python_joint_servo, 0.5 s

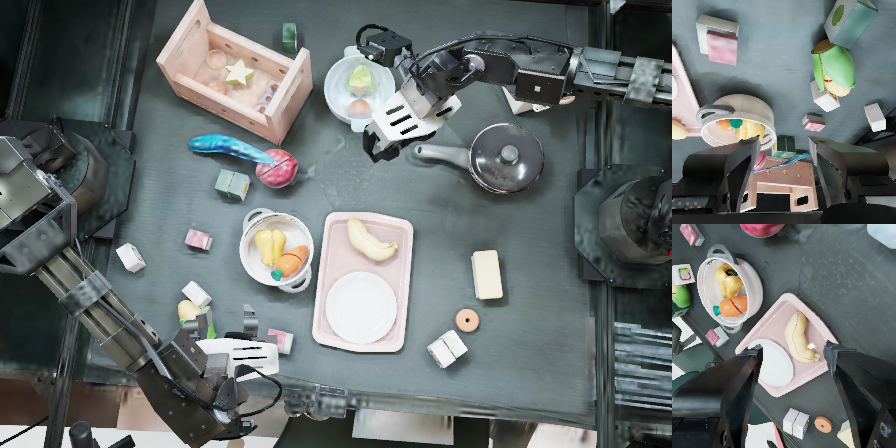R joints -17 2 16 27 53 22, 40 -34 173, -25 43 -87, 57 -66 -49, 46. L joints -44 26 -5 17 98 35, -197 165 115, 54 12 -83, -15 99 5, 45. Camera -229 14 939, 21 1 -98, 8 -100 1
right.servo_j([-0.294, 0.028, 0.272, 0.475, 0.924, 0.381])
right.gripper.move(0.046)
left.servo_j([-0.773, 0.450, -0.087, 0.301, 1.711, 0.611])
left.gripper.move(0.045)

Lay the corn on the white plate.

left.servo_j([-0.769, 0.479, -0.128, 0.107, 1.710, 0.246])
left.gripper.move(0.043)
